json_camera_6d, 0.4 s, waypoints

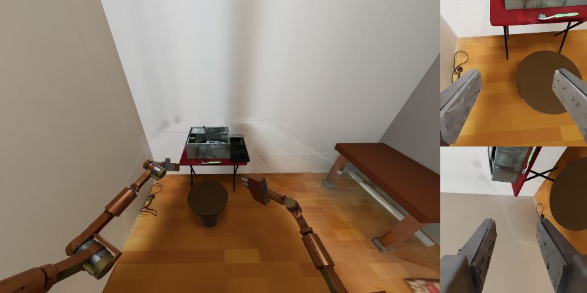R 141 208 866, -57 -13 81, 30 89 36, 27. L -316 138 955, 5 19 98, 100 3 -6, 48. Base. Head 0 34. Camera 933, 0 -83 -56
{"right": {"position": [0.141, 0.208, 0.866], "rotation": [0.764, -0.445, 0.468, 0.296, 0.886, 0.358], "gripper": 0.027}, "left": {"position": [-0.316, 0.138, 0.955], "rotation": [0.041, -0.981, 0.190, 0.998, 0.031, -0.058], "gripper": 0.048}, "base": [0.000, 0.000, 0.000], "head": [0.000, 0.592]}

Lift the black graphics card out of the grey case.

{"right": {"position": [0.115, 0.205, 0.860], "rotation": [0.774, -0.382, 0.505, 0.210, 0.907, 0.365], "gripper": 0.025}, "left": {"position": [-0.310, 0.123, 0.960], "rotation": [0.042, -0.980, 0.192, 0.998, 0.032, -0.055], "gripper": 0.046}, "base": [0.000, 0.000, -0.001], "head": [0.000, 0.591]}
